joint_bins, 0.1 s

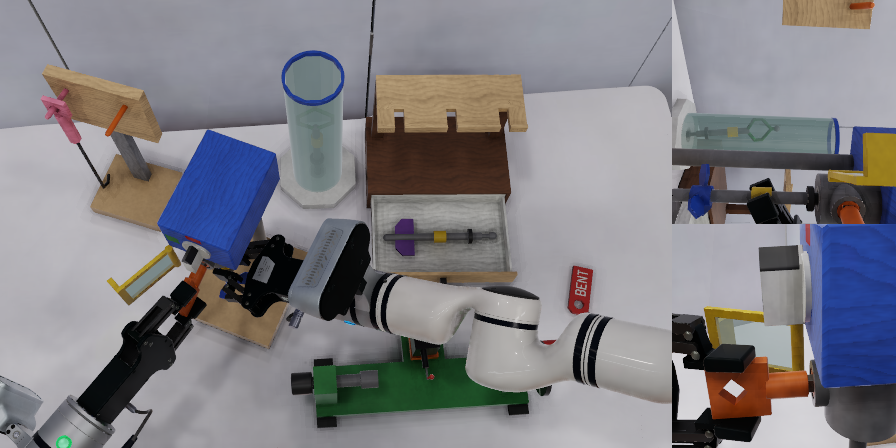R joints 53 104 27 63 34 5 -152, 422 126 141, 41 80 -43, 89 -46 -1, 16. L joints -15 -83 -10 -62 -54 -72 84, 363 165 203, 74 -67 3, 5 9 99, 32. Camera 133 33 914, 39 -4 -92, -9 -100 0

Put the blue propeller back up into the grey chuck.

128 127 129 129 128 127 128 3 128 128 128 128 128 128 128 101
